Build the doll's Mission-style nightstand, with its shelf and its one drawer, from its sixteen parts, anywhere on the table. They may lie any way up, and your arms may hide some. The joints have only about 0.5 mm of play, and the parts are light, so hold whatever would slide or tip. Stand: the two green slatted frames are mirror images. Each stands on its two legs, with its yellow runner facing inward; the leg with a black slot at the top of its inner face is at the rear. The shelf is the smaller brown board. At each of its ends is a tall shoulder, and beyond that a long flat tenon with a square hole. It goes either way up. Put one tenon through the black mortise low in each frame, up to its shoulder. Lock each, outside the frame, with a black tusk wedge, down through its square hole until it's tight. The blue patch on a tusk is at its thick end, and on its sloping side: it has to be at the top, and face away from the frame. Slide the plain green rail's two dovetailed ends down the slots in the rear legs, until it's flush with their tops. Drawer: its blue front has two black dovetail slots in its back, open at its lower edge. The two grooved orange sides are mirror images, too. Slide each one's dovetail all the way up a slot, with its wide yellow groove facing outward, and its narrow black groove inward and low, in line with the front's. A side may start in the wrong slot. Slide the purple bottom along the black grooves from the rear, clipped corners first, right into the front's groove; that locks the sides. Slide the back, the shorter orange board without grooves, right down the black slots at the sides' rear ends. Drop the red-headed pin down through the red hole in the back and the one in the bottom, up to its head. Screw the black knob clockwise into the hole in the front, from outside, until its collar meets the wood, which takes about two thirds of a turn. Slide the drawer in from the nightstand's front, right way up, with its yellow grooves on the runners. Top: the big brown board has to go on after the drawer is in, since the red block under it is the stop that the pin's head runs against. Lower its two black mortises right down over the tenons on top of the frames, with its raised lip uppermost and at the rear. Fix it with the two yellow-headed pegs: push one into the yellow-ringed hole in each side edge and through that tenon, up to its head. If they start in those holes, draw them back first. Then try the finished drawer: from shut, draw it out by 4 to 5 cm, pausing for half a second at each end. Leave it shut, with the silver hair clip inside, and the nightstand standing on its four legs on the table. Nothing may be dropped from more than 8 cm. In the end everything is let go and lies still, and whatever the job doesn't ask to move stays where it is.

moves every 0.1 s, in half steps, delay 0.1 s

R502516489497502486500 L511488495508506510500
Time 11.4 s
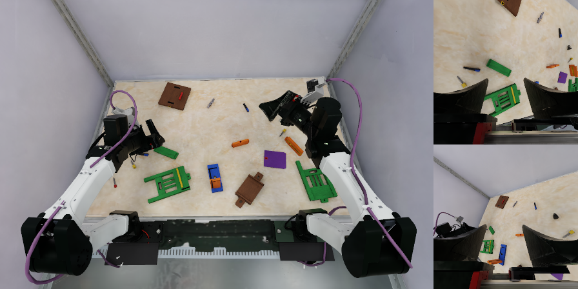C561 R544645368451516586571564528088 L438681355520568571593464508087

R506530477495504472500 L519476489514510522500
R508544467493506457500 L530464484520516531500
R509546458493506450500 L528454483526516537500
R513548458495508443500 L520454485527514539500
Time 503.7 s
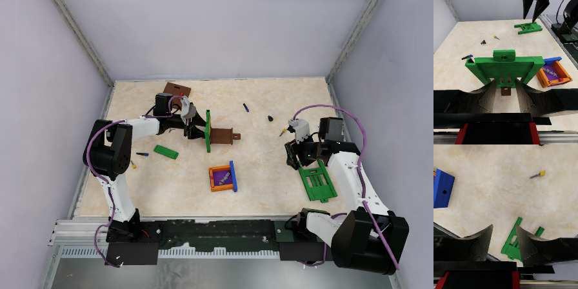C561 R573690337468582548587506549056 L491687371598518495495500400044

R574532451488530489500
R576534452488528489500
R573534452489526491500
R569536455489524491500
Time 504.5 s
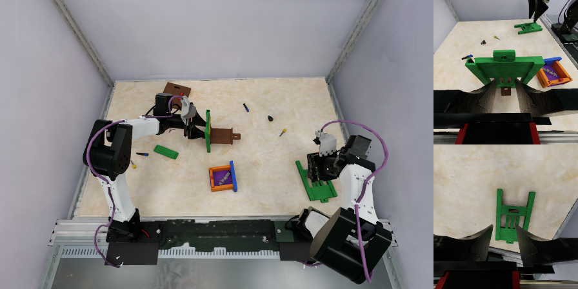C561 R592698325487587548598504519056 L491687371598518495495500400044

R524518492498502492500
R522522493499502494500
R522526493499502494500
R522526493499502494500
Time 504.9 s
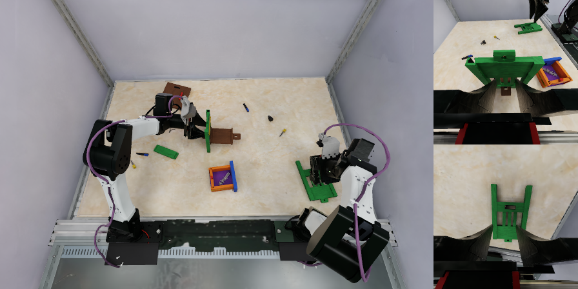C561 R595699323490587547599503516056 L491687371598518495495500400044

R521524495499500494500
R521524495499502494500
R521524495499502494500
R517520497
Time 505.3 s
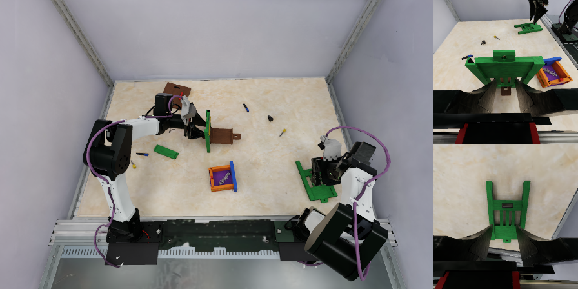C561 R596701323492588548599502514056 L491687371598518495495500400044

R513516499
R512512501
R510512499
R508512498
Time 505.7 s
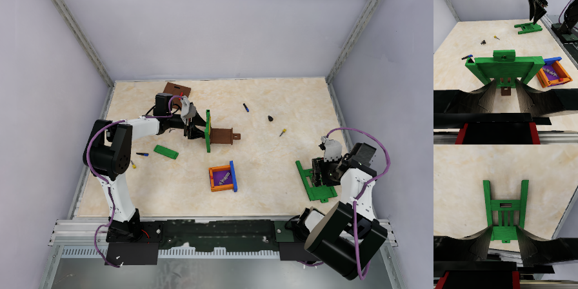C561 R597702323493587548599502513056 L491687371598518495495500400044

R508512498
R507510497
R506506499
hold
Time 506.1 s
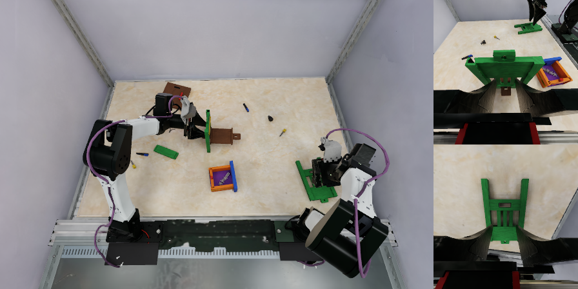C561 R598703322493588547599501513056 L491687371598518495495500400044

hold
hold
hold
hold
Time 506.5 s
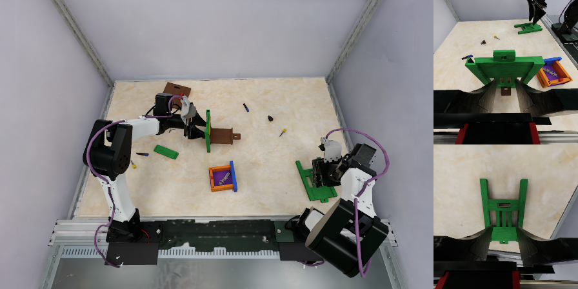C561 R598703323493588547599500514056 L491687371598518496495500400044

R497512498
R497520498
R498526499
R501516503
R503510507
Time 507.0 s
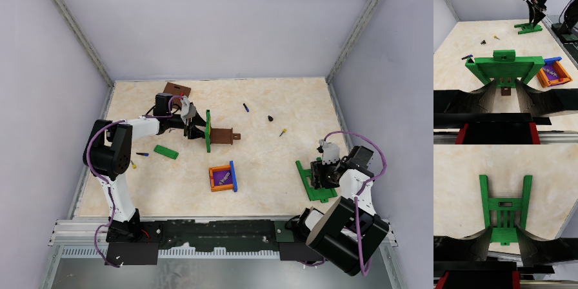C561 R597707322492588546599501514056 L491687371598518496495500400044

R503508507
R502510504
R501512503
R501512506
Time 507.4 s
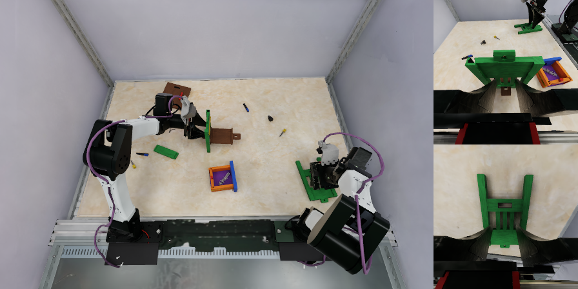C561 R598709322493588547599501514056 L491687371598518496495500400044

R501512506
R501508506
R502502504
R501498506
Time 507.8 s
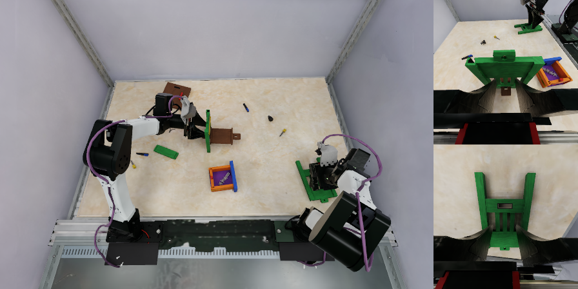C561 R598710322493588547599500514056 L491687371598518496495500400044

R501498503
hold
hold
hold
R499498502500500500476
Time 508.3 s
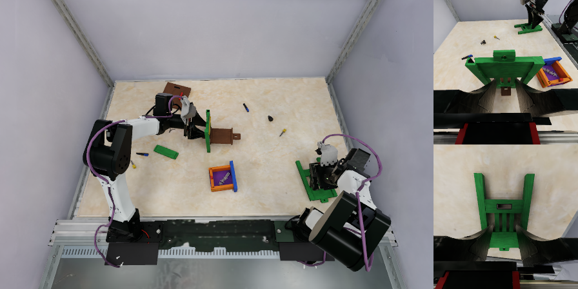C561 R598710322493588547599500514056 L491687371598518496495500400044

R499498502500500500476
R499498502500500500482
R500498500500500500489
R502498501500500500489
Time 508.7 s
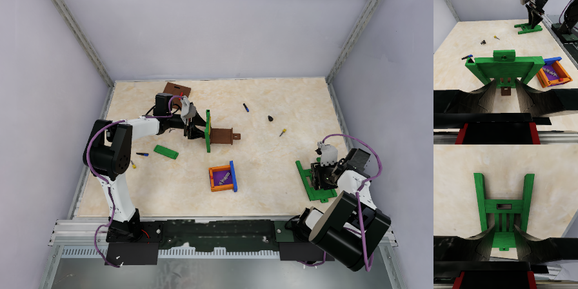C561 R598710322493588547599500514044 L491687371598518496495500400044

R502498501500500500489
R500482500
R498464499
R498448499
R501434503
R502446504
R500466500
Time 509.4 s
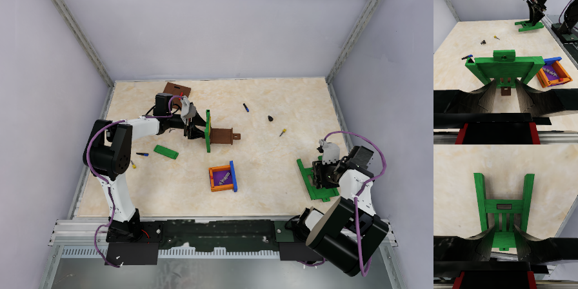C561 R598705322494588547599500514044 L491687371598518496495500400044

R498484496
R498486499
R501484503
R504484505
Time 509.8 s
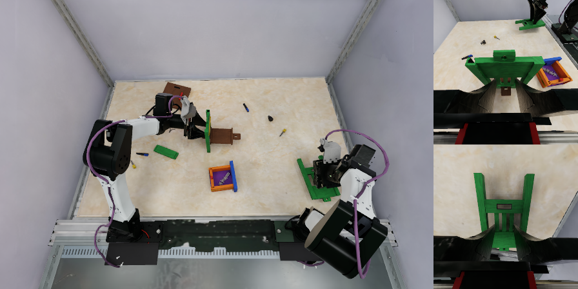C561 R597703321493589546599501514044 L491687371598518496495500400044

R504488505
R502494504
hold
hold
